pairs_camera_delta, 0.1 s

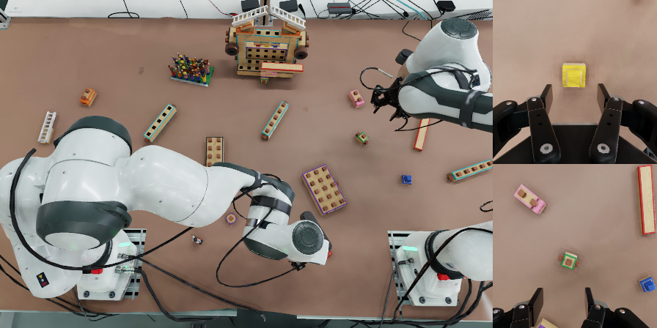R 437 -160 938, 1 32 95, 86 48 -18, 51. L 122 274 951, -2 34 94, 49 82 -29, 56. Camera 1044, -1 -33 -95

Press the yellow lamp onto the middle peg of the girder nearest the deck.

R: position x=-1 y=+1 z=+0 rotation rx=-0.3 ry=+0.2 rz=-0.2 grip=-1 | L: position x=+5 y=-3 z=-3 rotation rx=+0.9 ry=+1.2 rz=+0.1 grip=+1
